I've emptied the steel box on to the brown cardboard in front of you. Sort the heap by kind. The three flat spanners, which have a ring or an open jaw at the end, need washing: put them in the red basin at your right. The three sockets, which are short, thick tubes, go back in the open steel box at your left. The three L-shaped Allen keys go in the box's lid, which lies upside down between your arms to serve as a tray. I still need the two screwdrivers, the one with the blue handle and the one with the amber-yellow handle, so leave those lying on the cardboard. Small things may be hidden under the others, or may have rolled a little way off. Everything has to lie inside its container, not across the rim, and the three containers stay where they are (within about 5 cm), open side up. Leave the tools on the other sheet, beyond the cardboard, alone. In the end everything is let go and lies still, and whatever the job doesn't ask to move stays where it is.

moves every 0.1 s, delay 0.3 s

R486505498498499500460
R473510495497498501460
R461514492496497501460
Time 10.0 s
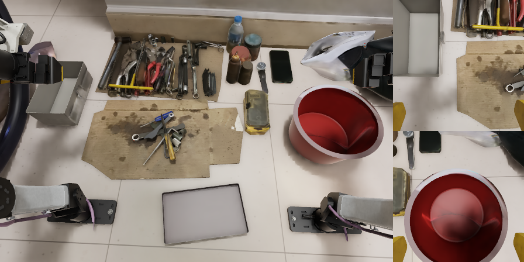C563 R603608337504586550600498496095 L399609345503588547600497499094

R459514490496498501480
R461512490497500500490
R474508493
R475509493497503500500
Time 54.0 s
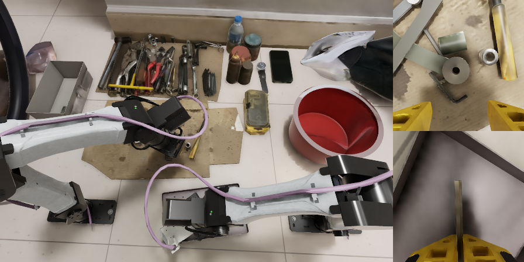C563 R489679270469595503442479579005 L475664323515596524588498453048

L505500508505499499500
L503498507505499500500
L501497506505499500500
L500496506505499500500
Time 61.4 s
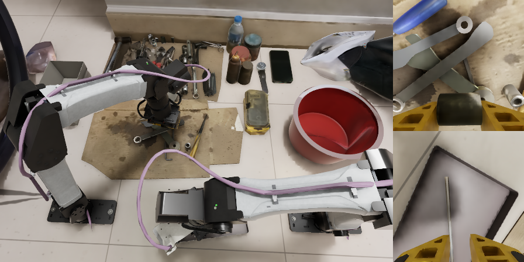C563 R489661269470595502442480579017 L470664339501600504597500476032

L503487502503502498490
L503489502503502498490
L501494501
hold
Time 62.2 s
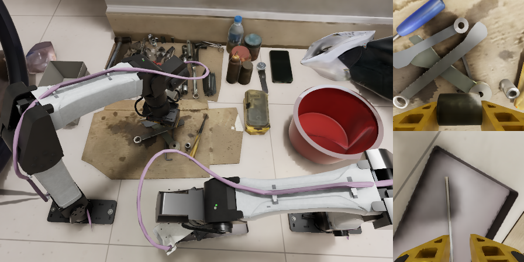C563 R489661269470595502442480579017 L471660339504600506596498473032

L473494510500498501490
L462491513500497501490
L453490515500496501490
L451493512499497502490
L464500505498499502490
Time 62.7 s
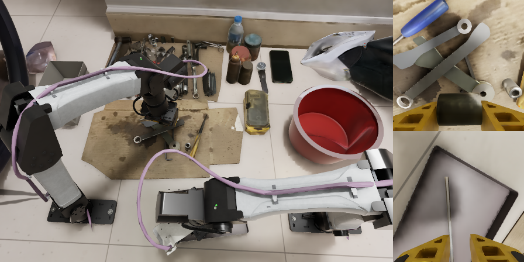C563 R489661269470595502442480579017 L467658342504600507597498474033

L465502504497499502490
L463501506497499502490
L456499509497498501490
L464500506497499501490
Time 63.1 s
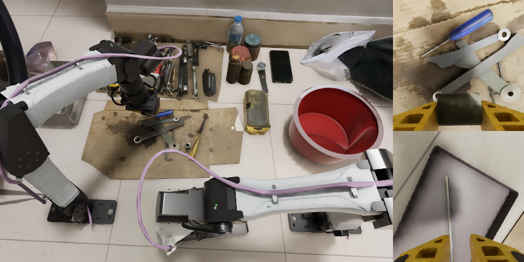C563 R489661269470595502442480579017 L455655346503600508598498478033

L466500505497500500490
L466500505497500500490
L460499508498499500490
L467498507
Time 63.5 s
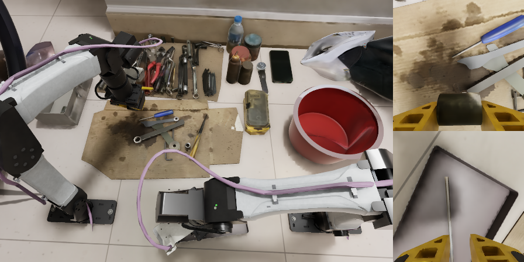C563 R489661269470595502442480579017 L443653350502600508598500481033

R498499509499501501518 L469497507499499499490
R495497518498502502518 L468497509
R493495525497502502509 L461495513500499499490
R493496521498502502500 L468496512
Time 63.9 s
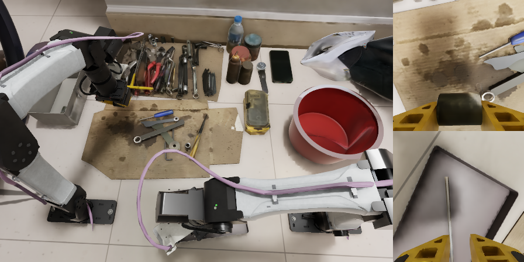C563 R489661269470595501442480579026 L431653353501600506599500484033

R492497524497501502500 L470499511499499499490
R492499529496501501500 L469502511
R489498536494501502500 L463503514498499499490
R492498531495501501500 L468506512497499499490
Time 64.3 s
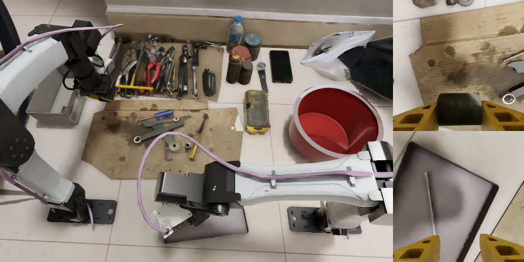C563 R487659278467595501445480581035 L420650357501600508599500487033

R493499529495501501500 L469508511497499499490
R494500528494500501500 L468509512497500499490
R492500533493500501500 L462508514497499499490
R495501528495501501500 L468508512497499498490
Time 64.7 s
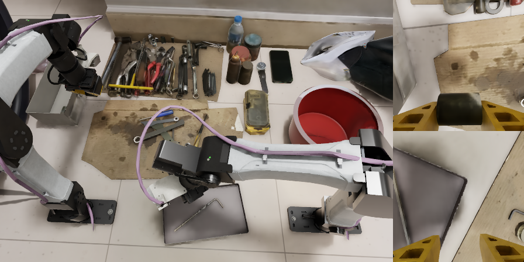C563 R483657290464593499450481584035 L409649361500600509599501489033

R495502529495501501500 L469509512497499498490
R494503528494500501500 L469509512497499498490
R490502533493500502500 L462509514497498498490
R494503528494501501500 L469510511497498498490
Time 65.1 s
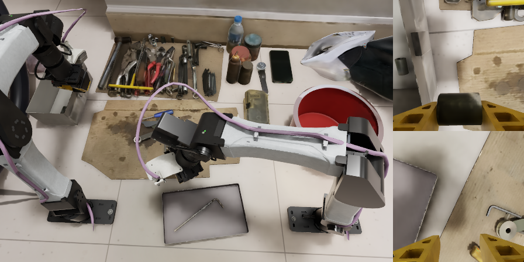C563 R481656302461592497453483587035 L398648365499600509600501491033

R495504528494501501500 L469512510497499497490
R494504527493500501500 L469514510497499497490
R490504533492500502500 L463515513498498497490
R495506526493500501500 L469516511498498497490
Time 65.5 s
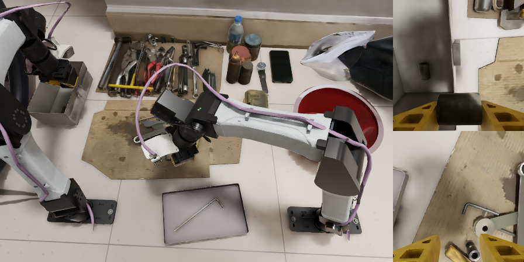C563 R477655314458591495456485588035 L387648369499600508600502494033

R496509527493501501500 L476525509498499497490
R494511525492501501500 L481534508497499497490
R488511531492501502500 L479542510498498497490
R491511522493500501500 L481540509499498497490
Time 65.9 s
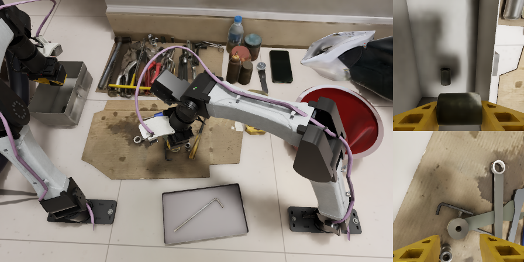C563 R474655325455589493459486590035 L376650372498600508600502497033

R492517519493501500500 L487545506499498497490
R491521513492501500500 L494546503499499497490
R487522512493501501500 L498547503499499497490
R489523509493501501500 L498544504499499497490
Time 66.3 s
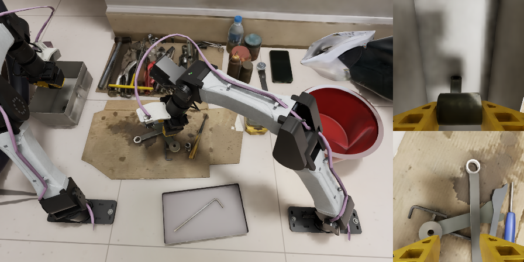C563 R469657336451587491461488591035 L371658374498600507600502498033

R494520507493501500500 L498537504
R496516503494501500500 L498533503
R496515500494501500500 L499530502500499497490
R497515496495501499500 L499529500499499497490
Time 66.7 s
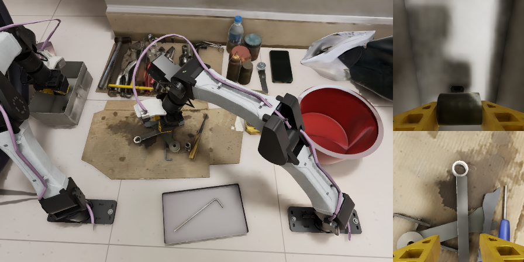C563 R464663340449585488461489592035 L371667374498600507600502498033

R495515496495501500500 L499529500499499497490
R495516495495501500500 L500528499498499497490
R494515497496501500500 L500528498498499496490
R493516497496501500500 L500528497498499496490
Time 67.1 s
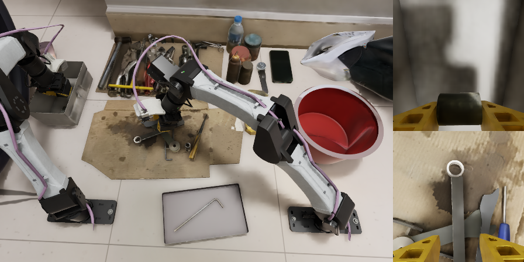C563 R463665341449585487462491592035 L371671375498600508600502498033

R494515498496502500500 L501526497498499496490
R495511497497501501500 L501523497498499496490
R496507497497501501500 L500520497498499496490
R497507496 L501519496497499496490
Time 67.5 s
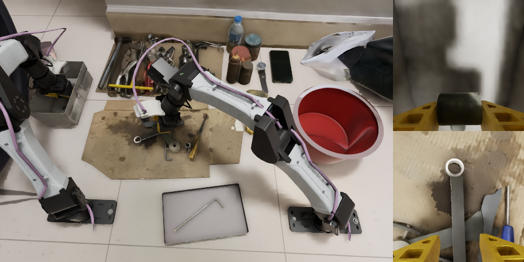C563 R463668341449585486462492592035 L371673375498600509600502498033

R498507495497501500500 L501520496497499496490
R498507495497500500500 L501517495497499497490
R499507495 L500511497
R499505496 L500503499
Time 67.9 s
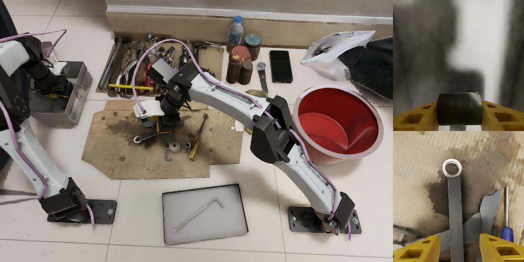C563 R462668342448585487463492593035 L371676376499600508600501498033

R500505497 L500498502
R500503498 L500498501
R499502498
R500502499
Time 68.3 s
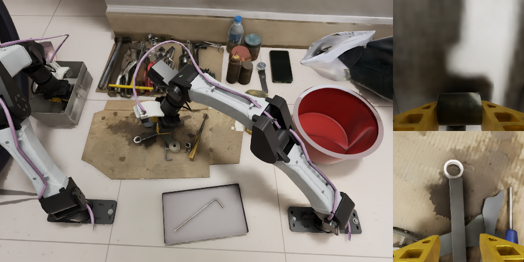C563 R462669341448584485463494593035 L371679374501600506600499499033

R500502499
hold
hold
hold
hold
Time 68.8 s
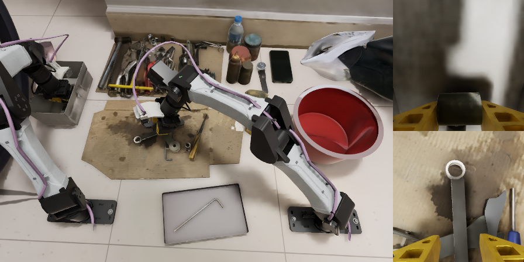C563 R462669341448584485463494593035 L371679375501600506600499499033

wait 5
R495508499500500500506 L500499500500500500514
R489516498500500500506 L500499500500500500514
R486521497 L500499500500500500513
R483521497
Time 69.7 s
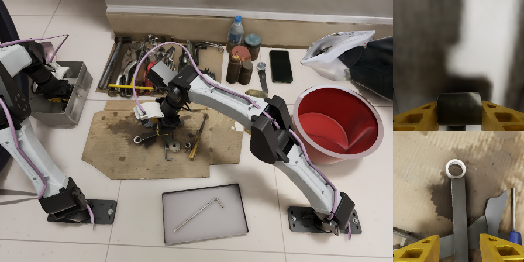C563 R462670341448584485463494593037 L371679374501600506600499499033

R485513499 L500485501
R485506503502501503500 L499472501
R488501505503502503500 L499458502
R491499506503502503500 L500454500
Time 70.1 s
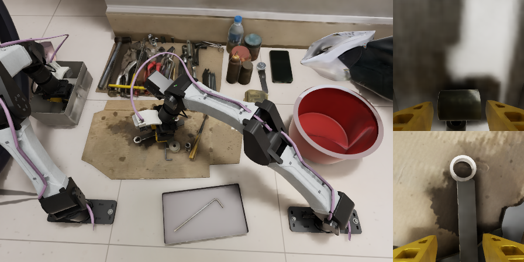C563 R459679338451585482461497592040 L371679374501600506600499499045

R493499504502502502500 L501455496
R495500503 L502463494
R497501503 L503468493
R497500503 L503473493
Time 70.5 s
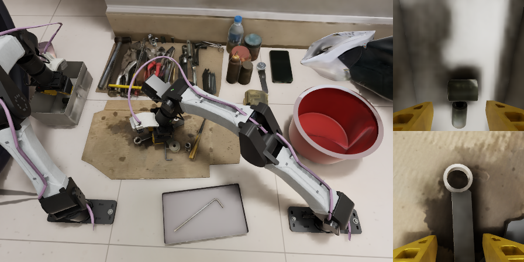C563 R456680338449584483462496592040 L370667377500600508600500499045

R498499504 L502476494
R498499504 L502479496
R498499504 L501482496
R498499504 L501484497
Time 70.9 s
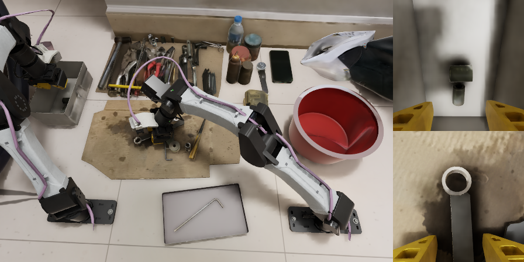C563 R456680338449584483462496593040 L370659376501600506600499499045

R498498503 L501486498
R498497503 L501487498
R499498502 L500488499
R499498501 L500492498
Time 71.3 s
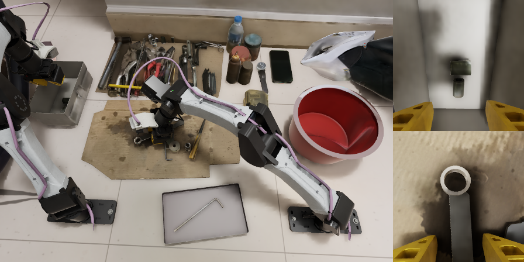C563 R455681338449584484463495593040 L370655376501600507600499499045

L500495499
hold
hold
hold
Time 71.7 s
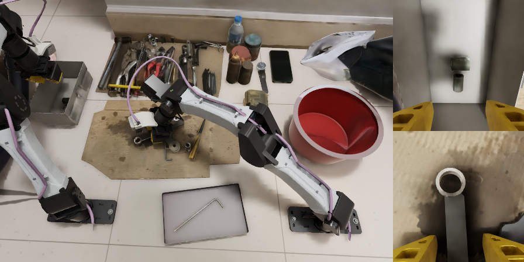C563 R455680339448584485463494593040 L370652375501600507600499499045

hold
R500500499500499500460
R500500500500499500460
R501494500500500500481
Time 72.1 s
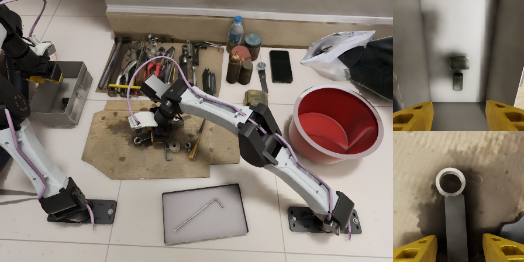C563 R455680339448584485463494593040 L371652375501600506600499499045

R501490499500500500482
R502480499500500500482
R502470499
R509461499
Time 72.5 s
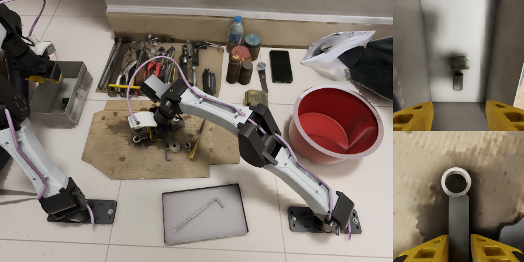C563 R455680339448584485463494593019 L371652375501600506600499499045

R518460498
R533464496498500497490
R540453498
R530450501
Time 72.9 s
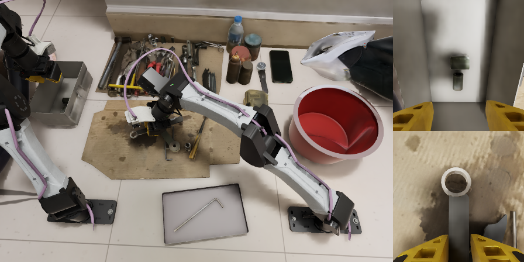C563 R455674339448584486464493593019 L371651375501600506600499499045

R516454507503499505490
R506468507503499505490
R505481502501498503490
R505485501
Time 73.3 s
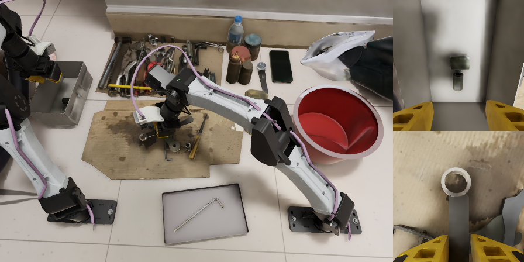C563 R463666338451586484464496593019 L371651375501600506600499499045

R505485501
R504485501
R503485501
R501486501
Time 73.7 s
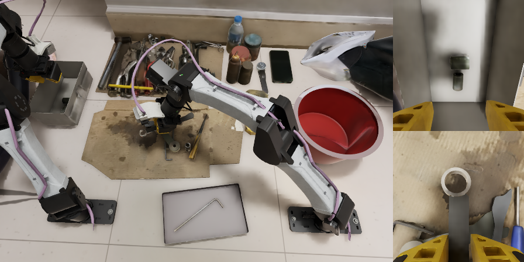C563 R464665338451586484462496593019 L371651375501600506600499499045

R500489500
R500496499
R500502499
R500504499
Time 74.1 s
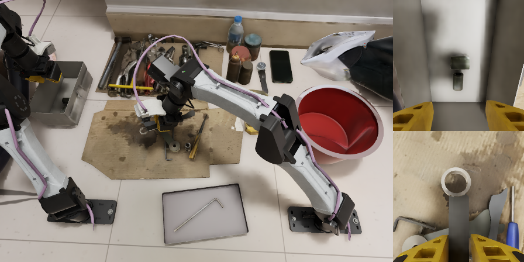C563 R465661338449584485462494592019 L370651375501600506600499499045

R500504499
R500504500
R500503500
R500503500
R500503500
R500503500
R500503500
R500503500
R500503500
R500503500
R500503500
R500503500
R513497500500502500490 L513500495501506500491
R526491500500504500490 L526501490502513500491
R537481502501505501490 L536500485503518500494
R535464509504506505490 L540490488506520500500
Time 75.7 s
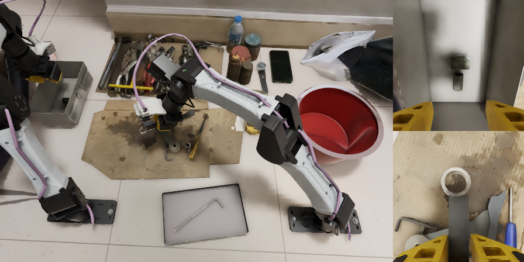C563 R465662338449585484462495592019 L370652375501600506600499499042

R533458513506506507490 L540484493510521501500
R520468510506504507490 L527486498509515501500
R523477506504503505490 L526491495507515500500
R527482504503503504490 L528494495507516500500
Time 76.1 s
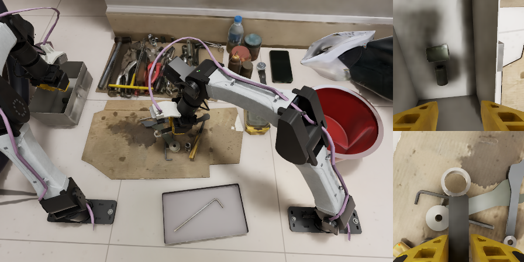C563 R480659337451586484468499595019 L381654369503600504598497483037

R536481503502504503490 L535495490506518499500
R526479506503503504490 L529492493506515499500
R526476507504503505490 L530490494507515499500
R528478504504502504490 L530492492507516499500
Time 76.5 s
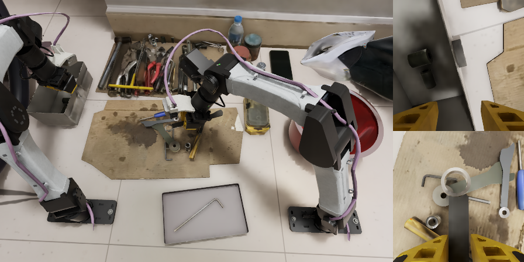C563 R490656336451586486472499596019 L388655366504600505595498469037

R537481500502503503490 L535495487506518499500
R528483501503502503490 L529493491505515499500
R530483502502502502490 L530492493506515498500
R532485500502502502490 L530494492506515498500
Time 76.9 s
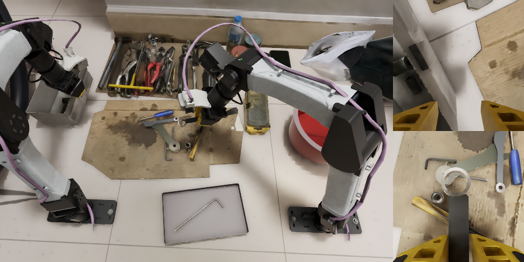C563 R500651338449585491477497597019 L396654363506600507590498456037

R540486498501503501490 L535496487505517498500
R532488498 L529494489505514498500
R532487498501502502490 L530493490505515497500
R533489497501501502490 L530495489505516497500
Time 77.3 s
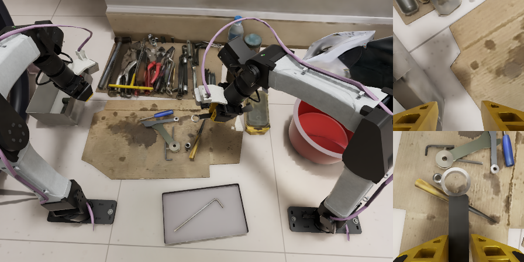C563 R511648339448585494482495598019 L404654360508599508583498444037

R541490495499502501490 L534496486505518497500
R531490497 L529496489505515497500
R531490497500501501490 L530495489505515497500
R533493495500501501490 L531495489505515497500
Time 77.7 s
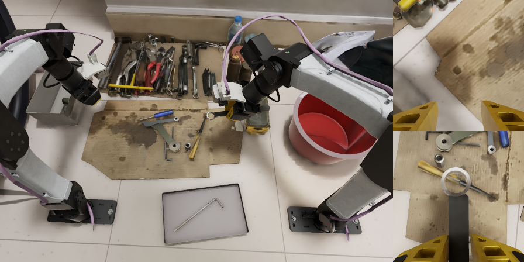C563 R523646339447585497487495599019 L413654357511599508574497432037

R541494493499502501490 L535496486505517497500
R533493495 L529496488504514497500
R532493495500501501490 L528496488504514496500
R533495494500500501490 L530496487504515496500
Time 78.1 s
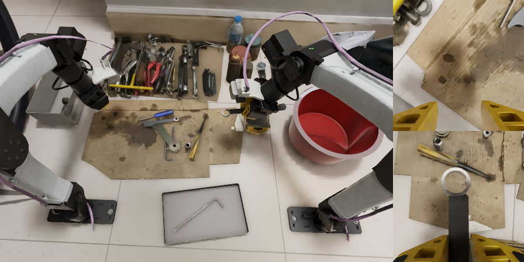C563 R534644340447585500492495600019 L421654354513599508563498422037

R540497492499501501490 L534497484504518496500
R532497494 L529496486504515496500
R531496493499500501490 L529496487504515496500
R532497492499500501490 L530496486504515496500
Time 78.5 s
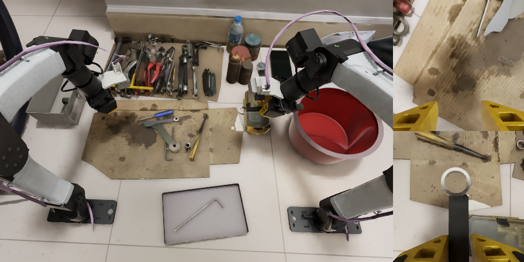C563 R546643340447585504497494600019 L429654351516598507552498414037

R539498491499501501490 L534497484504517495500
R530498492 L528496486503514495500
R529497491499500501490 L528496486503514495500
R531497491499499502490 L530496486503515495500
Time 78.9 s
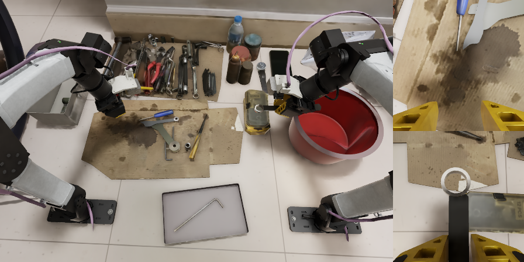C563 R558642341447585507502493600019 L438654348519598505539498408037

R539497491498501502490 L534497484503518495500
R530498492 L528497486503515495500
R527499492498499501490 L528498486502514495500
R528500493498499502490 L529500486502515495500
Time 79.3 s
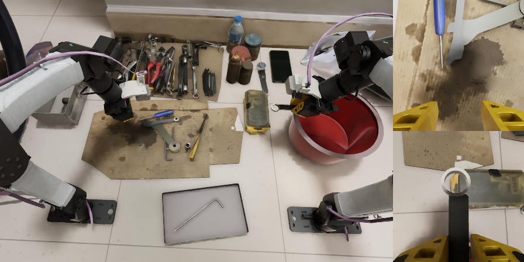C563 R570642341448585510506492600019 L446654344522598503525498403037

R537501495498501502490 L534501483502518495500
R529501497 L529501486501515496500
R522511497498500502490 L529503486500515496500
R519521496498500502490 L531505487500515496500
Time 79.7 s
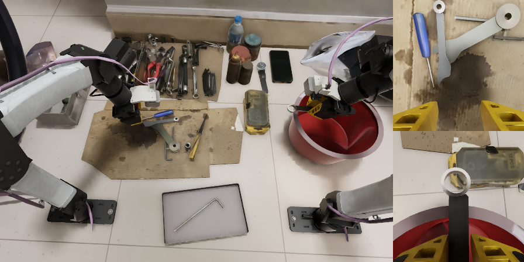C563 R582643340448585512510492599019 L453654341524597502511499401037

R523531496497501502490 L536504486501517495500
R519541497497502502490 L540503485501519494500
R510545500 L540502487501519493500
R504547501 L539503488501519493500
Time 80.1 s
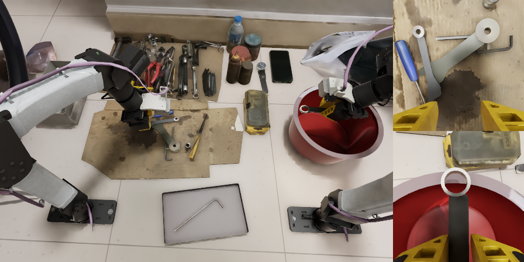C563 R590647339448585513514493599019 L461656336525597496497497400037

R502534503 L529501491501515494500
R502532504 L528504490501515494500
R501531504 L527505490501514494500
R500533502 L528506490501515494500
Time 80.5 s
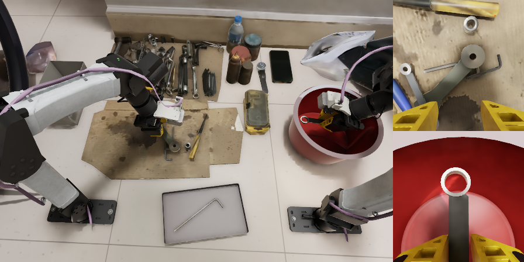C563 R592661338447584512515495599019 L471659332526596491480497402037

R500531501 L527506490501514494500
R500523502 L523503492501511494500
R500519501 L519503494501509494500
R499516500 L517503495500507495500
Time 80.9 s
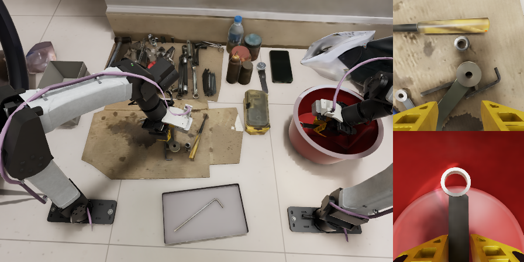C563 R592670338448584513514494599019 L477662330526596488468497405037

R499516498 L515504495500507495500
R499514497 L514505494500506496500
R498514497 L513504494500506496500
R498514496 L513505493500506496500
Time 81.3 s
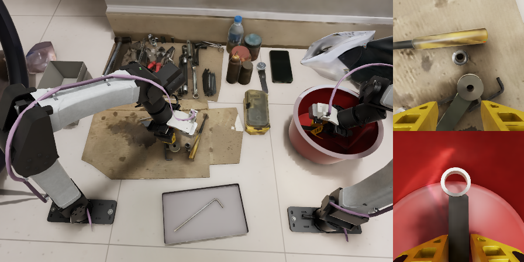C563 R593674339448584514514492599019 L479664329527595486463497407037

R498514496 L512506493500505496500
R498511495497499501490 L510504493500504496500
R498508496 L508502493499504497500
R498505496 L505502492498503498500
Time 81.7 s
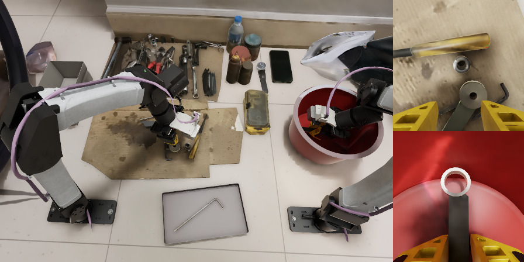C563 R593677340449584515514491599019 L482666329528595486460498408037

R498505495497500501490 L504502492498503498500
R498505494497500502490 L504501492498503498500
R498505494497500502490 L504501492498503498500
R498504495497499502490 L504501493499503498500
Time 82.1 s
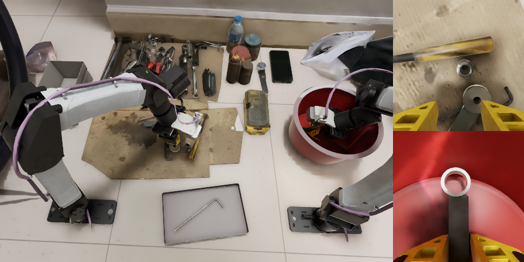C563 R593678340449585515514491599019 L482666329528595486459499409037

R498503496497499501490 L502501494
R498501497 L500502496
R499499497 L499501499
R499499498 L500499500
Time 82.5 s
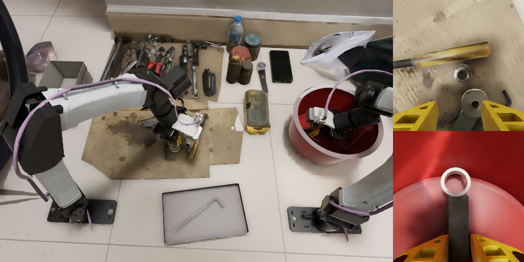C563 R593679339448584514514492599019 L484666328530594485457499410037

R499499498 L500498501
L500498501
L500498500
L500498500
